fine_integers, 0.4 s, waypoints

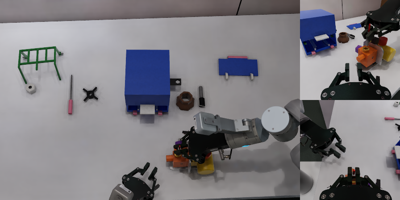R 436 -122 106, 3 85 -52, 100 -3 2, 6. L 401 -48 66, 79 -61 -9, -61 -79 0, 15. Camera 114 -25 1039, 45 -4 -89, -9 -100 0
43642,-12240,10564,-16238,-15889,-9293,627,40130,-4835,6587,19354,-6571,17675,1544

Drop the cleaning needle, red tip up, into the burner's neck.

43998,-12027,9831,-16463,-15647,-8907,0,40134,-4834,6583,19360,-6578,17679,1626
